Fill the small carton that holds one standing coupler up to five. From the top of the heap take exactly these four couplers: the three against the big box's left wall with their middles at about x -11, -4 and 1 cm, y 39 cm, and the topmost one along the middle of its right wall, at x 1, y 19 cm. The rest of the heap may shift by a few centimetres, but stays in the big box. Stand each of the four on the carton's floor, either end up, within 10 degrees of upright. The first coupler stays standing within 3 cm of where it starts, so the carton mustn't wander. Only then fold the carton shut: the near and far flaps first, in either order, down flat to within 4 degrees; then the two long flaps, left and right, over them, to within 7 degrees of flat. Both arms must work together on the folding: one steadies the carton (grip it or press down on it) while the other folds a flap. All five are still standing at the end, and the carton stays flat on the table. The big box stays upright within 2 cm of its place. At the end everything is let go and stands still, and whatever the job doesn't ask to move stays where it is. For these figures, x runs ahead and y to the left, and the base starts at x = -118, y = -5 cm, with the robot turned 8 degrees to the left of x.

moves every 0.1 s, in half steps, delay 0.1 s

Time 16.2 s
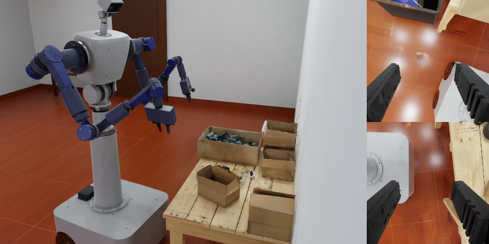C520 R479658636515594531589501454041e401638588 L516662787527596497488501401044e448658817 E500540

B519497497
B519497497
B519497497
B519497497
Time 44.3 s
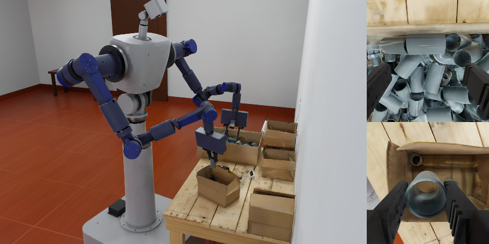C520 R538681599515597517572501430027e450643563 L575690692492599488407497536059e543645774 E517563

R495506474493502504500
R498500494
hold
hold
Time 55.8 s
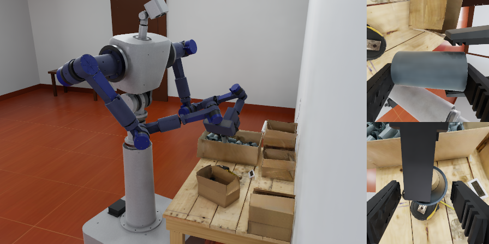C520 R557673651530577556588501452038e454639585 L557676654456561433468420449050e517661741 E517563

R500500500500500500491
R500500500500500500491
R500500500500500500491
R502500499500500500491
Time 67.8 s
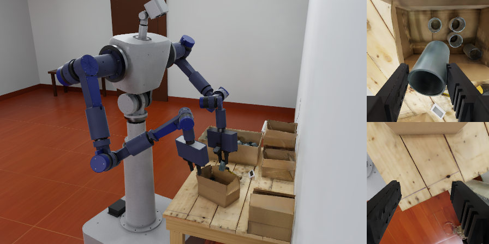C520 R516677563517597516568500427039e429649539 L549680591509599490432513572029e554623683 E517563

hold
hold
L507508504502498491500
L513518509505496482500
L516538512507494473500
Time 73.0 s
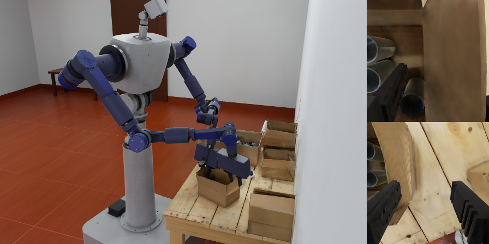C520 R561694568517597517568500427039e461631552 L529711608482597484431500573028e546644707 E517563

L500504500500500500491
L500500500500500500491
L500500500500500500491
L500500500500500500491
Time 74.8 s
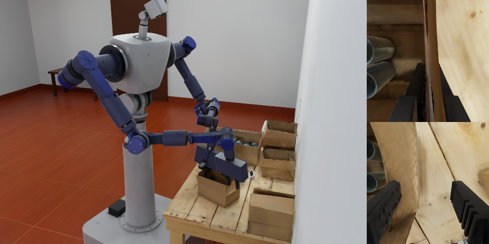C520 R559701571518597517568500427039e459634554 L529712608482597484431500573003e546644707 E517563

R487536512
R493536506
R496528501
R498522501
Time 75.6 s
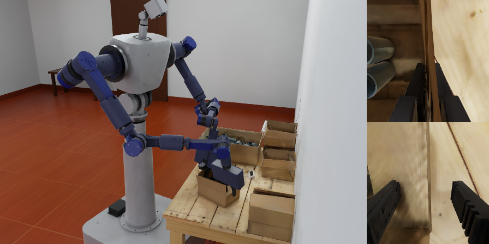C520 R556710573518597517568500427040e456637556 L529712608482597484431499573003e546644706 E517563

R499504498
R500504500
R500504500
R499504498
R498504501
R498504501
R500504500
R500504500
R500504500
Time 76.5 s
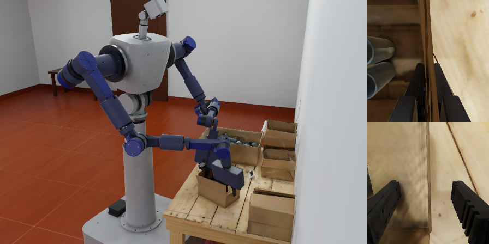C520 R556710573518597517568500427040e456637556 L529712608482597484431499573003e546644706 E517563

R500504500
R501504502
R498506501 L499502502500500500522
R500504500 L501502502500500500522
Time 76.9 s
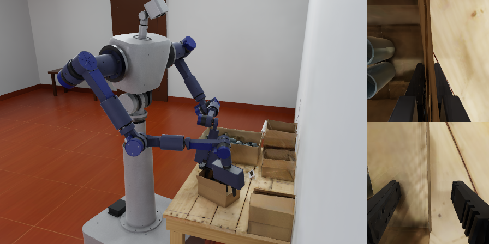C520 R557710573518597517568500427040e456637556 L529712608482597484431500573008e546644707 E517563

R501504502 L501500502500498500512
R499504502
R501504502 B500500495
R501506502 B500500495
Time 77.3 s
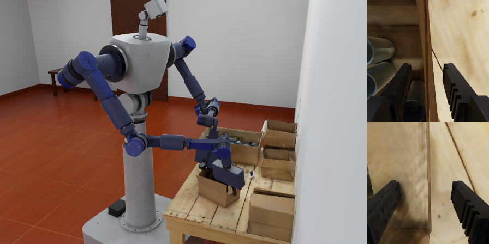C520 R557710574518597517569500427040e457637556 L529712608483597484431500572025e546644707 E517563

R499504502 L501484502 B500500494
R498504501 L501468504 B500500494
R500506500 L505450505 B500500494
R501504502 L510436506501500502500 B500500493
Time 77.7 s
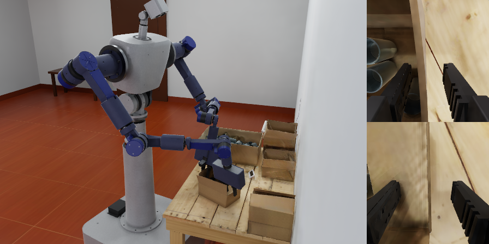C520 R557710574518597517569500427040e457637556 L529707608482597483431500572025e546643707 E517563

R499504502 L526458490 B500500492
R499506502 L540484474 B500500492
R501506502 L537504469 B500500492
R499504502 L533520468 B500500491
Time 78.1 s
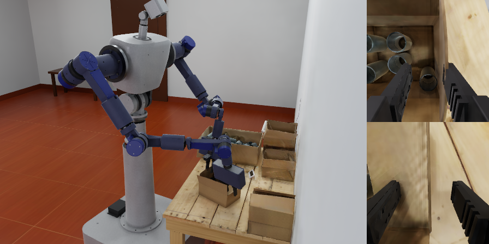C520 R558710574518597517569500428040e457637556 L535700606482597484431499572025e550640704 E517563

R499504502 L524530475 B500500490
R499504502 L518536483 B500500489
R499504502 L510534491 B500500487
R499506502 L503532497 B500500486
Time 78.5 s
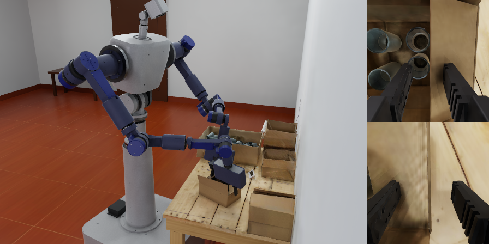C520 R558710575518597517570499428040e458637556 L541706601482597483430499571025e549638700 E517563

R499502502 L500524500 B500500487
R499500502 L499514502 B500500492
L499506502
hold
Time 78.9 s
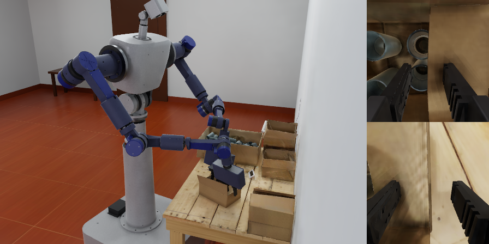C520 R558710574519597517568500427040e457637556 L540710599482597483431499572025e548638698 E517563

hold
hold
L499486502
L499470504
L501446504500500500495
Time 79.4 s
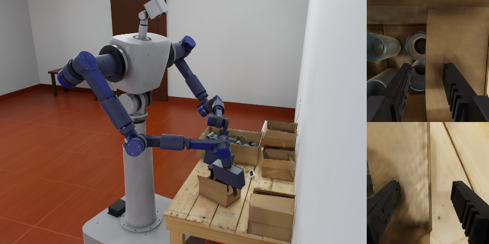C520 R557710574519597517568500427040e456637556 L539707600482597484431499573025e550638699 E517563

R500504500 L502428508500500500495
R498506501 L514430527500500500491
R498504501 L528438546500500500491
L541468557500500500492
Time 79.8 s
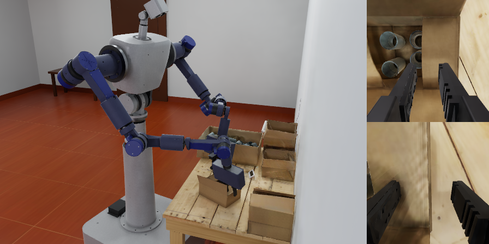C520 R557710574519597517568500427040e456637556 L541694604481597484432499573016e553637702 E517563

L552498564502498499494
L536528544502498499495
L518552520500500500495
L490542495500500500495
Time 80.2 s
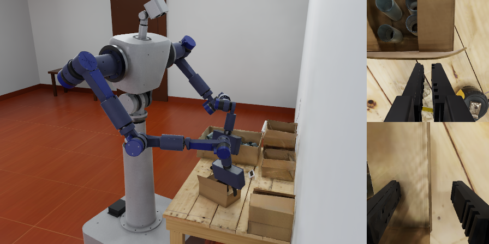C520 R557710574519597517568500427040e456637556 L549696614482597483431500573002e557638710 E517563

L470526475e472512477
L464520469e469510471
L465522471
L472526477
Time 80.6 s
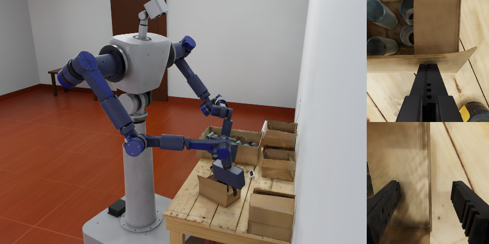C520 R557710574519597517568500427040e456637556 L544702608482597484431499573000e552640707 E517563

L480532481
L486530487
L490524493
R500500500 L495518497
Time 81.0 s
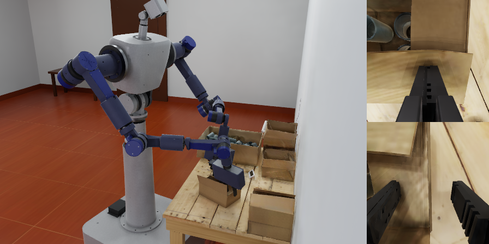C520 R557710574519597517568500427040e456637556 L540707605482597484431499572000e550641704 E517563

R500498500 L498514501
L498508501
hold
hold
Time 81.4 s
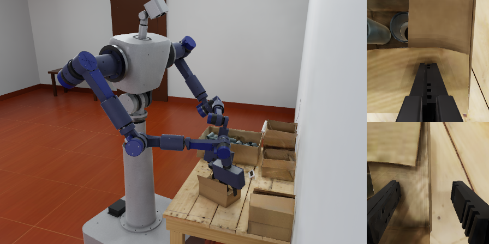C520 R557710574519597517568500427040e456637556 L540709605482597484431499572000e549641704 E517563

hold
R498484501500498500495
R497466503501500502495 L500504500
R497438503500500500491 L500504500
R497416503502500499491 L500504500
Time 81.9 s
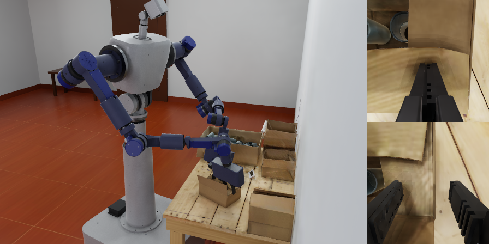C520 R556704574517597517569500428033e456638555 L540709605482597484431499572000e549641704 E517563

R472426489502500499491 L498504501
R446440478500500500491 L498504499
R436476464500502500491 L499504498
R434508456500500500491
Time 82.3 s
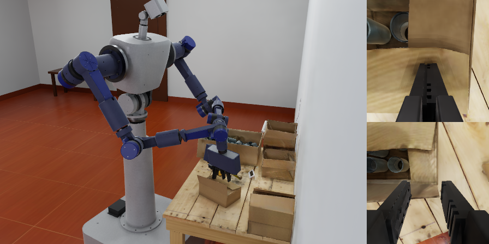C520 R549691571518597517569500428022e452640551 L540709605482597483431500572000e548641704 E517563

R463538477500500500491
R496554499500502500492
R521534523500500500493
R536512538500500500495
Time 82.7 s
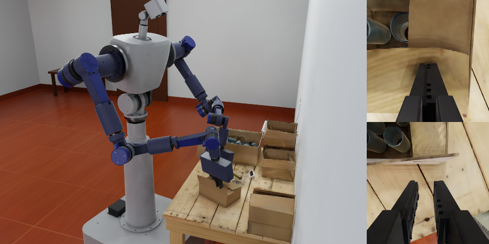C520 R543699568517597517569501428010e446644548 L540709605482597484431499572000e548641704 E517563

R537512537500500500495
R537518535502500499495
R529524529
R523528523
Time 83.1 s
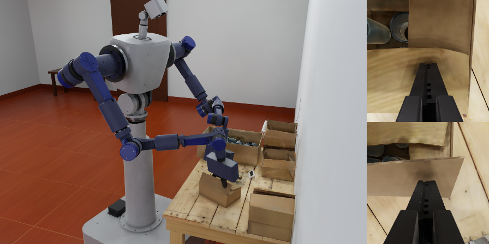C520 R550703575517597517569501428000e452641554 L540709605482597484431499572000e548641704 E517563

R515528515
R509526510
R505520505500500500506 L498502501
R502512501 B500500495
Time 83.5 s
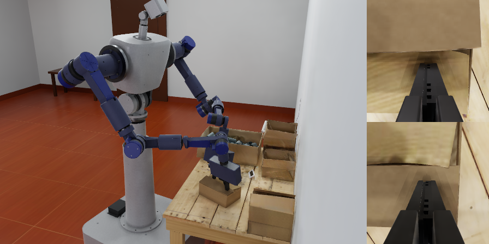C520 R554709579516597518570501428000e454639557 L540709605482597483430500572000e548641704 E517563

R501506502 B500500495
hold
hold
hold
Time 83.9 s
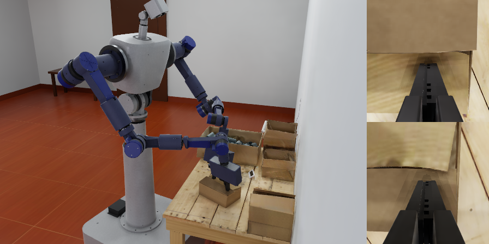C520 R554709579517597518569501428000e455639557 L540709605482597484431499572000e548641704 E517563

hold
R499486498 L499488498
R499472498 L498474501
R495458497500502500514 L502458506500500500506
R490446494500502500506 L504448507500500500506
R471438485500500500512 L513440523500500500518
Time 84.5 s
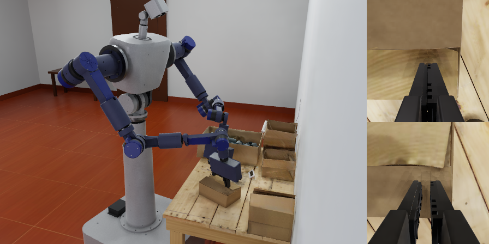C520 R553702578517597517569501427007e454640556 L540703606482597484431499572001e550640705 E517563

R452434478500500500512 L519434538500500500517
R452438476499500498521 L522438541500500500521
R454444478499500498514 L522444540500500500515
R464458483500500500512 L517458530500500500513
